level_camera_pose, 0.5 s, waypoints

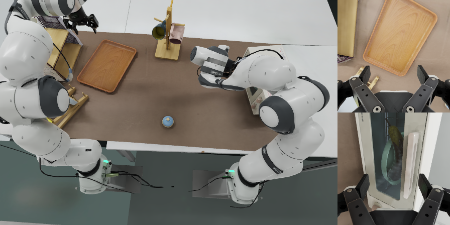R 424 904 651, 87 49 8, 49 -87 7, 80. L -405 759 771, 0 100 9, 100 -1 9, 88. Camera 1077, 1 92 40, 100 -2 0
R606726413587549508549413507080 L399690443500600509600499509088

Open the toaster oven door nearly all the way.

R607724413588547509547412505080
